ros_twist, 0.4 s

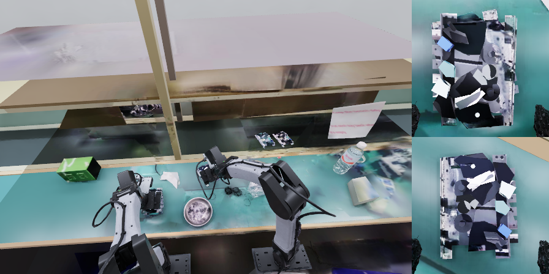R 373 8 64, 44 22 -87, 43 -90 -2, 94. L 235 303 96, 36 -2 -93, -4 -100 0, 93. Camera -118 49 854, 69 -3 -72, -6 -100 -3

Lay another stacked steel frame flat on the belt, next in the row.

right_twist: {linear: {x: -0.001, y: 0.000, z: 0.001}, angular: {x: 0.00, y: 0.00, z: -0.01}}
right_gripper: {position: 0.094}
left_twist: {linear: {x: 0.000, y: -0.001, z: 0.001}, angular: {x: 0.00, y: 0.00, z: 0.00}}
left_gripper: {position: 0.094}
